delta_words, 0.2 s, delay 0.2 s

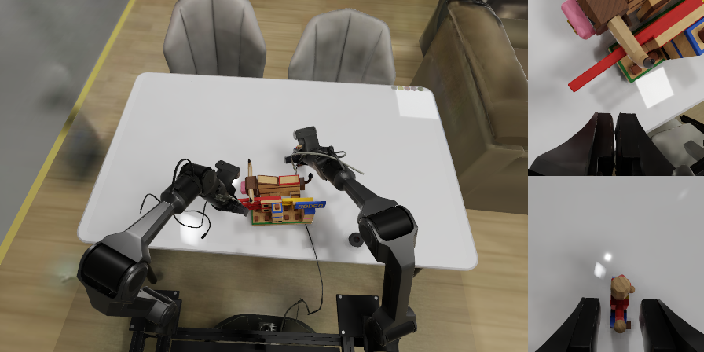R 129 864 604, -19 71 68, 96 0 27, 26. L -90 821 383, 26 96 14, 82 -14 -55, 0. Camera 960, 0 86 51, 100 0 0

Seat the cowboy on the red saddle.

R left 4 down 16 away 15 tipaway 0 close 1 L right 0 tipaway 0
